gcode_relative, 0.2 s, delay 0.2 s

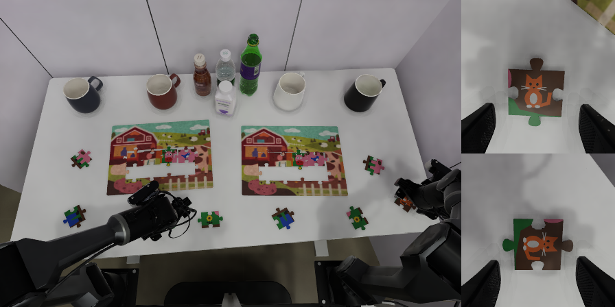R 196 -512 36, 11 -10 -99, -66 -75 0, 60. L 162 156 31, 12 10 -99, 62 -78 0, 67. Camera 11 -3 848, 39 -2 -92, -3 -100 1

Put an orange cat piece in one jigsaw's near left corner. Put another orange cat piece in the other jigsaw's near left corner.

T1 G91 G1 X0.7 Y0.4 Z0.1 A0.0 B-0.1 C0.1 S59.9
T2 G91 G1 X0.2 Y-0.4 Z0.4 A0.0 B0.0 C0.0 S67.6
